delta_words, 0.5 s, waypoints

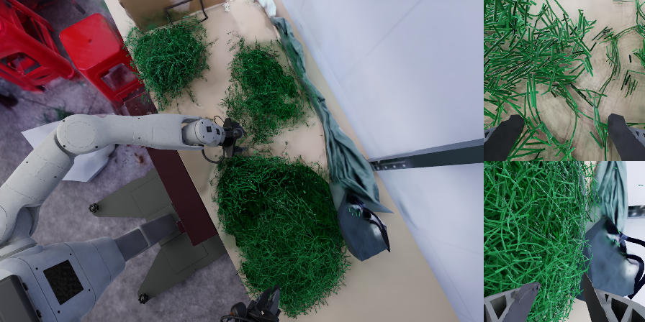R 92 767 -324, 54 66 53, 57 -75 35, 36. L 9 990 170, 60 80 6, 9 0 -100, 64. Camera 1029, 0 100 8, 100 0 0

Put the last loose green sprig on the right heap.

R right 0 tipaway 0 open 1 L right 18 down 26 away 1 tipaway 0 open 1
